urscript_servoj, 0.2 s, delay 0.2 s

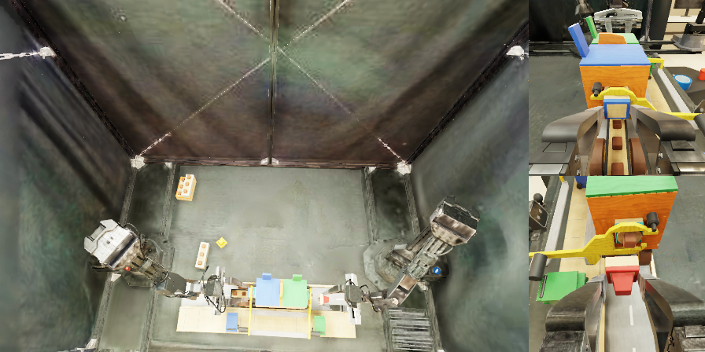R joints 57 -21 68 -91 46 131, -135 -198 115, -1 87 -50, 100 -1 -3, 30. L joints -33 5 59 142 55 -164, -121 74 113, -2 -97 -23, -100 2 0, 30. Camera -224 7 1240, 44 1 -90, 3 -100 0
servoj([1.0012, -0.3660, 1.1815, -1.5854, 0.8115, 2.2844]) # right
rq_move(114) # right
servoj([-0.5746, 0.0872, 1.0312, 2.4764, 0.9606, -2.8646]) # left
rq_move(113) # left

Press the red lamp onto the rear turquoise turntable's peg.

servoj([0.9847, -0.3346, 1.1683, -1.6104, 0.8087, 2.3042]) # right
rq_move(255) # right
servoj([-0.5682, 0.0915, 1.0297, 2.4779, 0.9548, -2.8614]) # left
rq_move(255) # left
